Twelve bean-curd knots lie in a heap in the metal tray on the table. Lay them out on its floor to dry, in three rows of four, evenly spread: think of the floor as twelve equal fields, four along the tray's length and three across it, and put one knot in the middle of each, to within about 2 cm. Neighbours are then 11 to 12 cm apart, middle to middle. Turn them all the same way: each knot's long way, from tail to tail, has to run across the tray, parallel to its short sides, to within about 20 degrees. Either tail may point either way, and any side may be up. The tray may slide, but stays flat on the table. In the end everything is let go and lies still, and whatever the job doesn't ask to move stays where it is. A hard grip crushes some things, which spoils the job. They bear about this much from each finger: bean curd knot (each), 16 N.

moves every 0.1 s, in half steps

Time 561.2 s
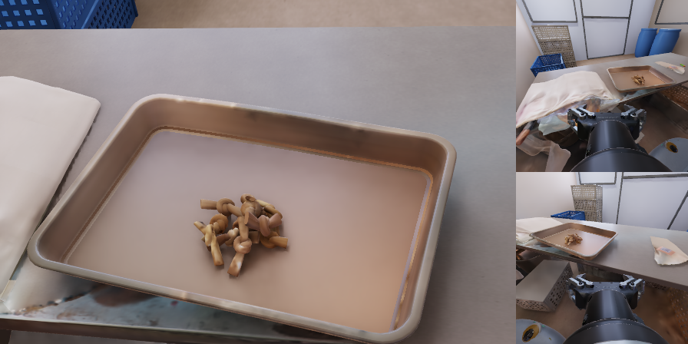C543 R540653325487555582599500516104e517616179 L349615345540557572587501451104e335588204

R490494510496502501500 L510504510498500500500
R478490521494504501500 L521510522496500503500
R454474544490506500460e627458511 L547516540495504503460e458462537
R440468557484508499460e747386534 L562522553493504504460e443448554
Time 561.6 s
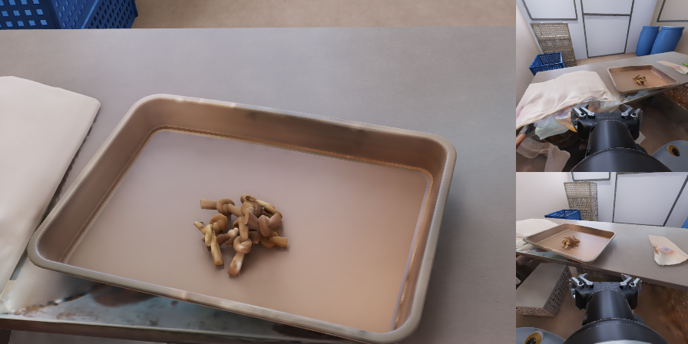C543 R537649331491558581600502510085e529613183 L354617352539559571587501451084e330585209

R424474558480506500460e770382585 L573534561487504507460
R432492538478504500460e724398610 L548522535491504506462
R420492547473508499473e712434686 L555518540493506505474e458470567
R411486565471510498485e680472760 L563528561491502506486
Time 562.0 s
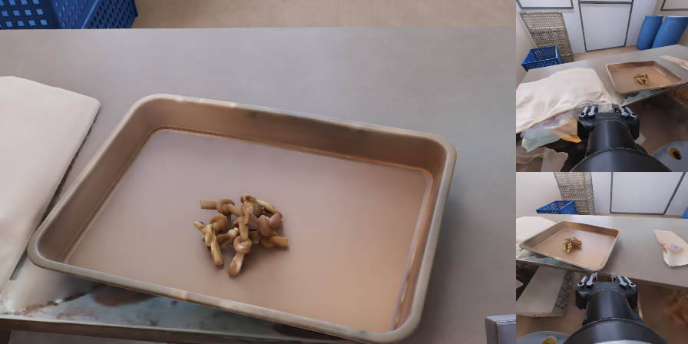C543 R524646341494568573600506503039e566600203 L365622363537565566587502450039e320579225

R405480578471512498500e620534806 L583536569487506507500
R411484585468514492500e537592819 L579538568485504507500e452432646
R409488594464516491500e497574843 L573538571487504509500
R393490607464514491500e504468879 L575540571487504509500
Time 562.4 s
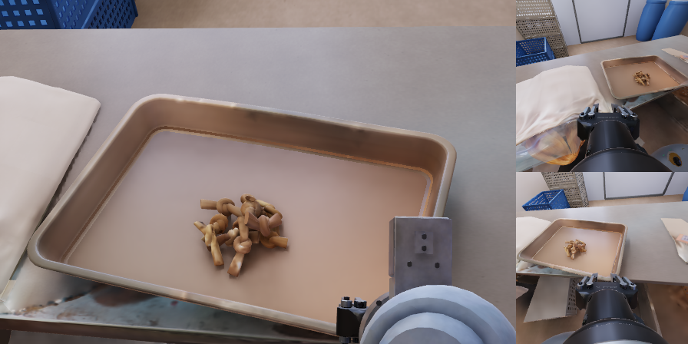C543 R511646353496577564599511493037e576609243 L382628378535572559585501448037e312567254

R384490615461512487500e499370892 L574538573487504509500
R391502618456514484500e472312879 L574538573487504509500
R404510623455520478500e437294851 L570538574485502509500
R422518630456524474500e403302809 L567532578488502511500
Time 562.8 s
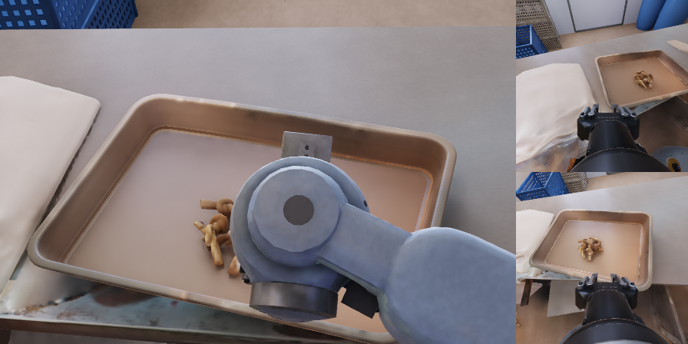C543 R488649366493588547598514488037e571600287 L398636392533579551584500446037e315561286

R435518635460526473500e375328755 L565530583490502510500
R454514625471526477500e375378680 L567538578487502509500
R467510602484520489500 L567540578489502508500e585452628
R478522551485512499500 L565538579489500508500e597450617
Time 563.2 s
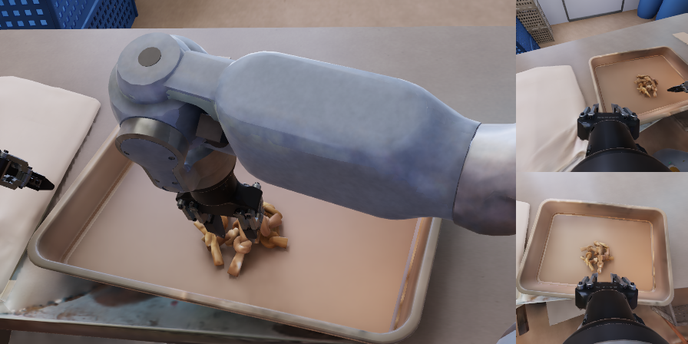C543 R476653385507596528596500473037e551580320 L414644407530585543583499444037e330554313

R481514536492508500500 L561536580490500510500
R494506520496506499500e481464518 L556532575491500508500
R497500507e496454511 L549534564491502506500e596480575
R507496507 L534522548493500504500e580472551
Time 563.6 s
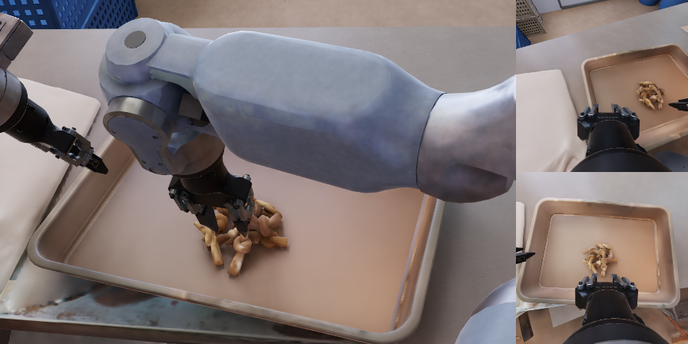C543 R474654388509596525596499471037e546576324 L427650420527589536582499443037e349549331

L514512538497498507500
L502504522
Re502486500 L501504506e511492504
Re502486500 L496504501
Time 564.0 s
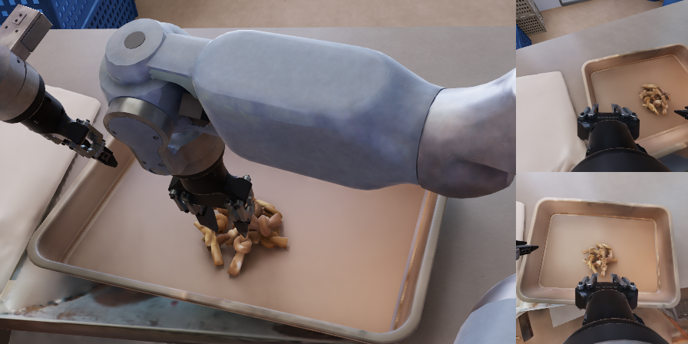C543 R474655388509597525596499470037e546575324 L428652423525590536582500443037e355547334

hold
hold
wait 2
R506520511
R513538522
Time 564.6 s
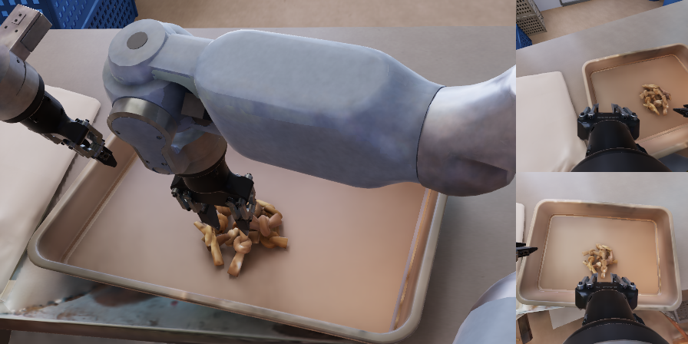C543 R475656390508596525596499470037e546575324 L428651424524590536582500443037e355547334

R514552520500502500500
R511556514
R505534507
R502512502
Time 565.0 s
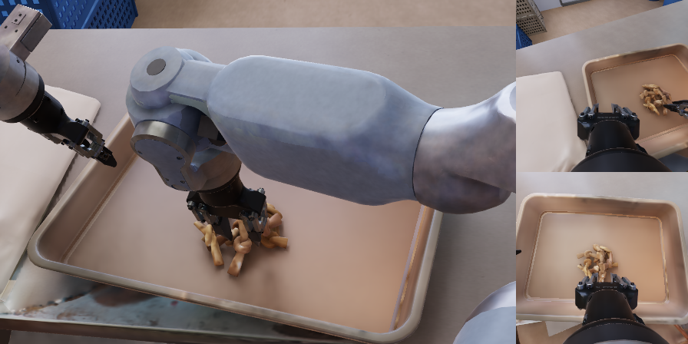C543 R477665393509596525595499469037e545578324 L428652424524590536582500443037e356547334

hold
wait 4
R500506500
R500510500
R500514500
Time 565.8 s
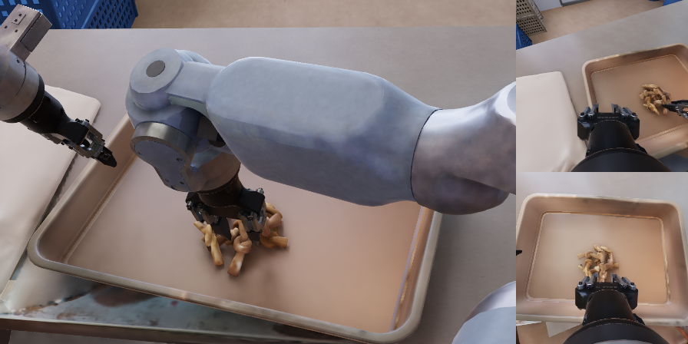C543 R476665394508596526595500470037e545578324 L428652424524590536582500443037e356547334

R500516500
R502516500
R502516500
R504514497
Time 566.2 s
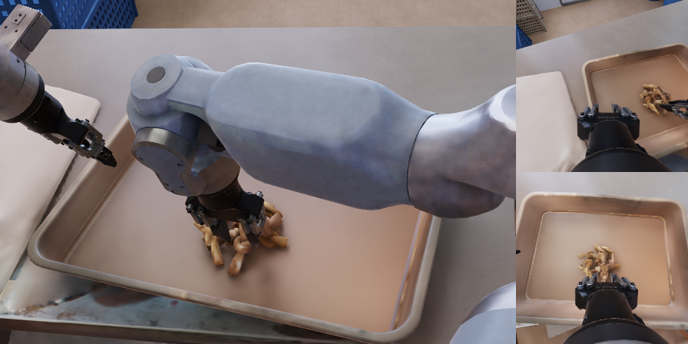C543 R476667394508596526595500470037e544579324 L428652424524590536582500443037e356547334

R500500500
R500500500500500500500
hold
hold
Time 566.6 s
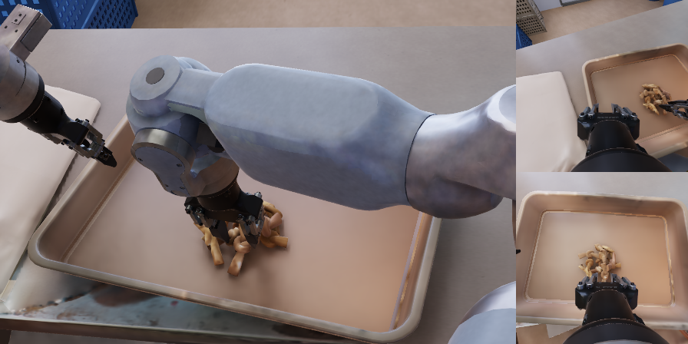C543 R475667394508596526595500470037e544580325 L428652424524590536582500443037e356547334

hold
hold
R502500500500500500495
R502500500500500500495
R502500500500500500494
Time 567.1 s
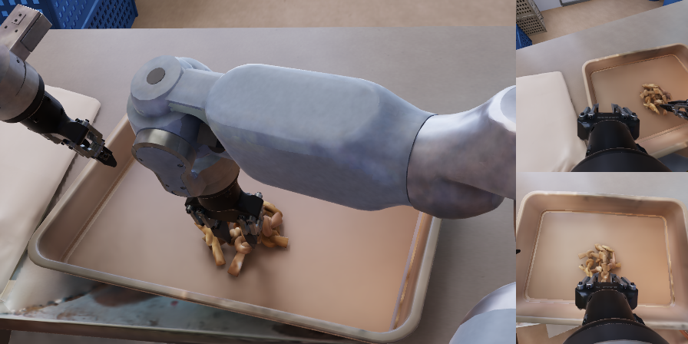C543 R476667394508596526595500470033e544580324 L428652424524590536582500443037e356547334

R500500500500500500494
R500500500500500500494
R500500500500500500494
R500500500500500500494
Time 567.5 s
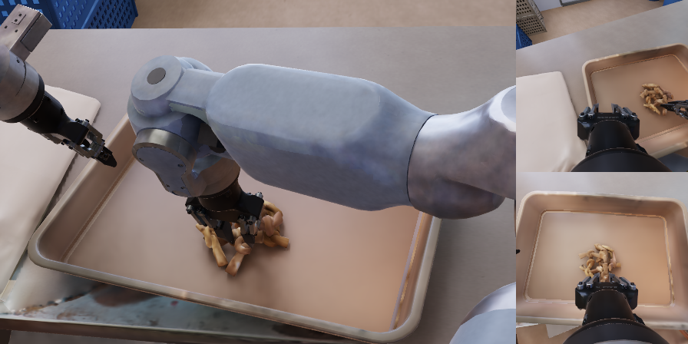C543 R476667394508596526595500470025e544580324 L428652424524590536582500443037e356547334

R500500500500500500494
R500500500500500500494
R500500500500500500494
R500500500500500500494
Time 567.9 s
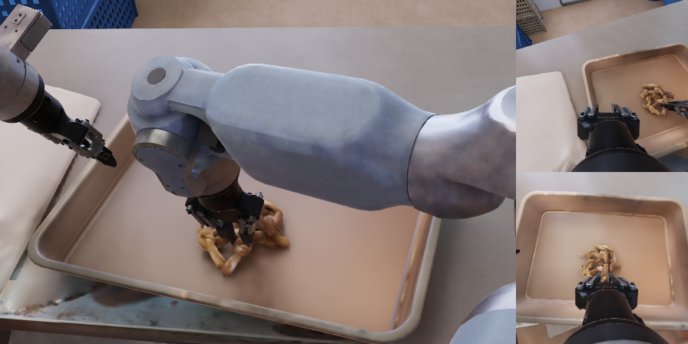C543 R476667394508596526595500470019e544580324 L428652424524590536582500443037e356547334

R500500500500500500494
R500500500500500500495
R500500500500500500495
R500500500500500500507
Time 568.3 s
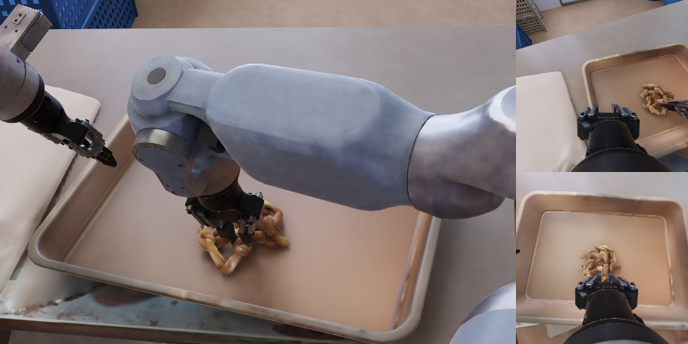C543 R476667394508596526595500470018e544580324 L428652424524590536582500443037e356547334

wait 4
R500496500
R500494500
R500492500
R500484500
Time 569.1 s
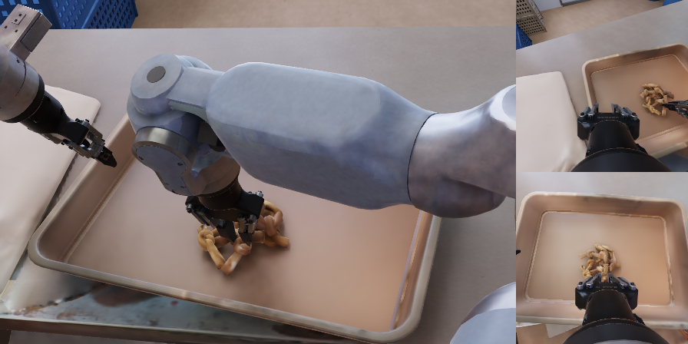C543 R476666394508596526595500470018e544579324 L428652424524590536582500443037e356547334

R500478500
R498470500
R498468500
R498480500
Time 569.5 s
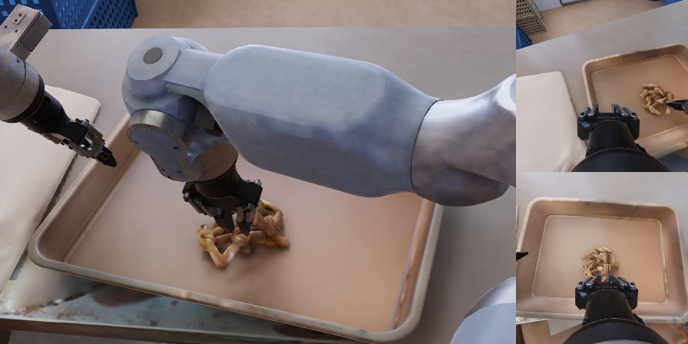C543 R476661394508596526595500470018e545577324 L428652424524590536582500443037e356547334

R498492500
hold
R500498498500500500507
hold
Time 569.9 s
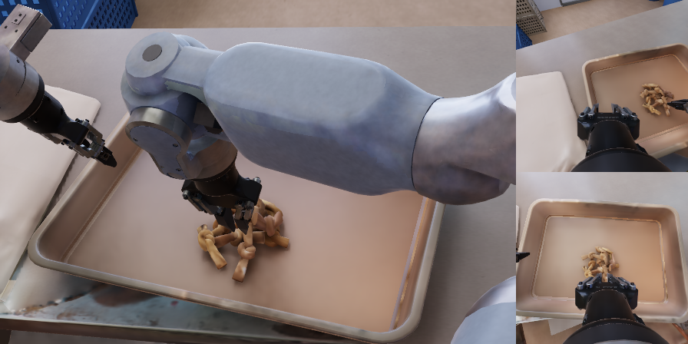C543 R476661394508596526595500470015e545577324 L428652424524590536582500443037e356547334

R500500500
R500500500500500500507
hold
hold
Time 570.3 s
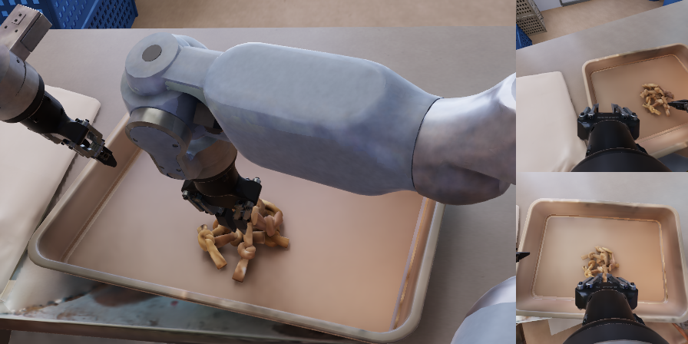C543 R476661394508596526595500470012e545577324 L428652424524590536582500443037e356547334

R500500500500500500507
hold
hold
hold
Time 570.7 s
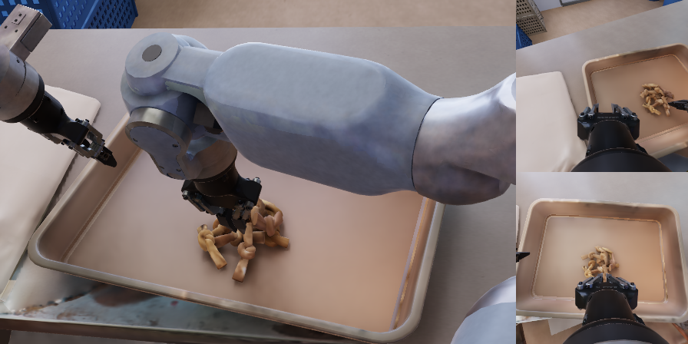C543 R476661394508596526595500470010e545577324 L428652424524590536582500443037e356547334

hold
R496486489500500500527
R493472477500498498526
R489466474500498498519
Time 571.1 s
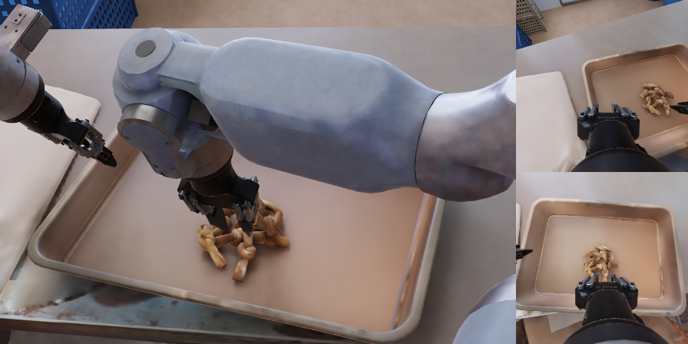C543 R475658392509596526595499470031e545576324 L428652424524590536582500443037e356547334

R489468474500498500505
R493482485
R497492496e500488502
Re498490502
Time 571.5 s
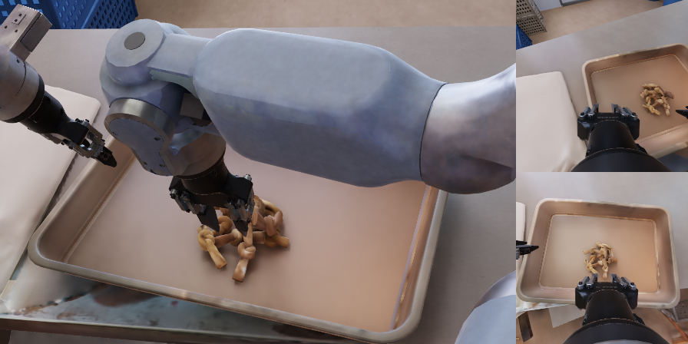C543 R474654389508596526596499471035e546573324 L428651424524590536582500443037e356547334

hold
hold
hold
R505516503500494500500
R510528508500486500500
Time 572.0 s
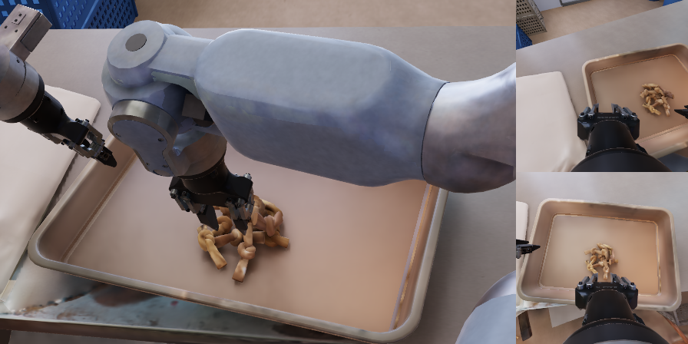C543 R474656389507596526597500475035e547573324 L428651424524590536582500443037e356547334

R520544510498480498500
R524552516498478498500
R519548513500486500500
R511540506500492500500
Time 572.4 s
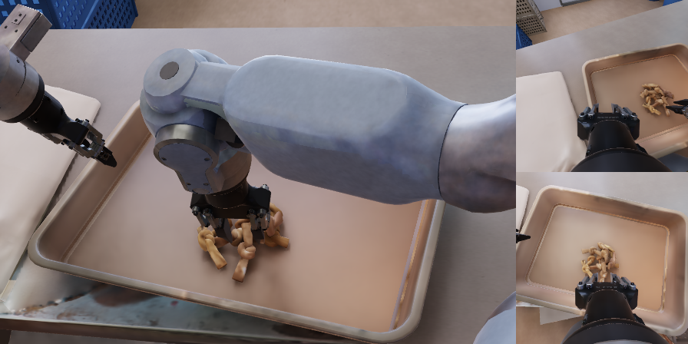C543 R477663392504596527599500486035e549576322 L428651424524590536582500443037e356547334

R504522501
R504510499
hold
hold
R502506502
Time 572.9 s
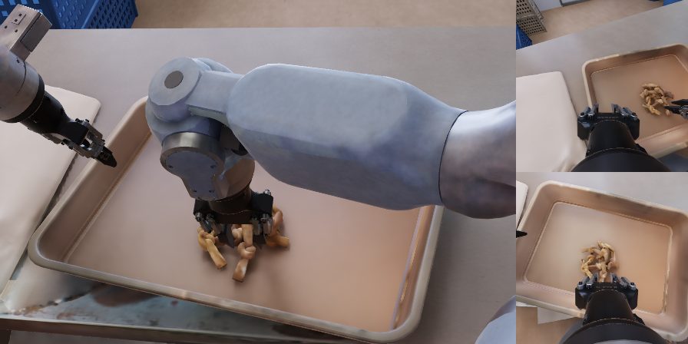C543 R477666392503596527599500488035e549577322 L428651424524590536582500443037e356547334

R500512502
R500514502
R500514500
R500514502
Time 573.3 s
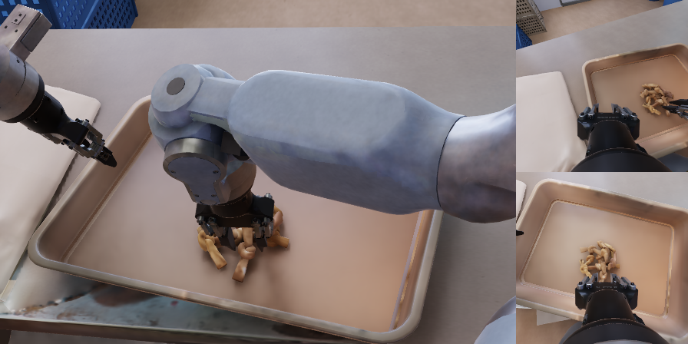C543 R477668393504596527599500488035e549578322 L428651424524590536582500443037e356547334

R500516502e493494505
R500512500e493492505
R502502502500502498495
R498498502500502500495
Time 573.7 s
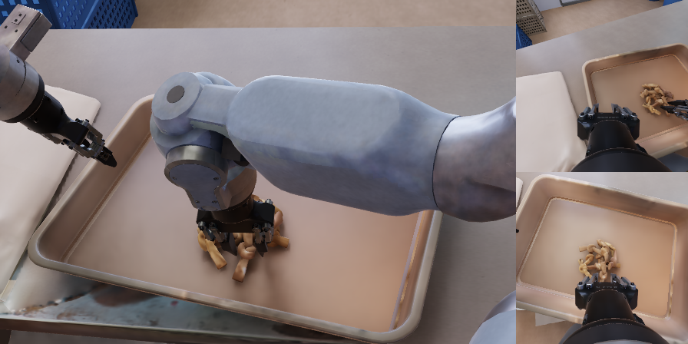C543 R477670392504596526599499488033e548577323 L428651424524590536582500443037e356547334

R500498502500500500494
R502498502500500500494
R500500502500500500494
R500500502500500500494
